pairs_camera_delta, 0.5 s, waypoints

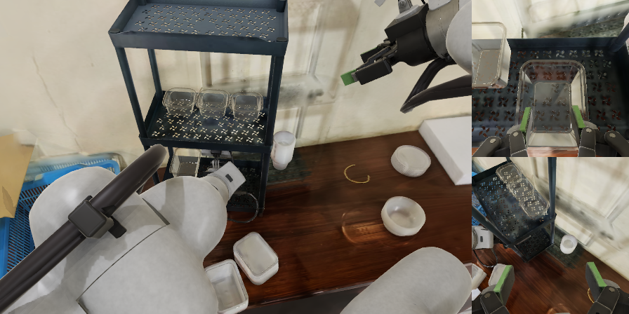R 244 -183 692, -56 14 81, 61 -60 52, 90. L -54 90 1003, 3 0 100, 100 4 -3, 53. Camera 925, 0 -65 -76

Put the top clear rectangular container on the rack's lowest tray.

R: position x=+0 y=+0 z=+0 rotation rx=-0.1 ry=+0.0 rz=-0.2 grip=+1 | L: position x=+6 y=+1 z=+10 rotation rx=-2.3 ry=-0.2 rz=-1.1 grip=-19
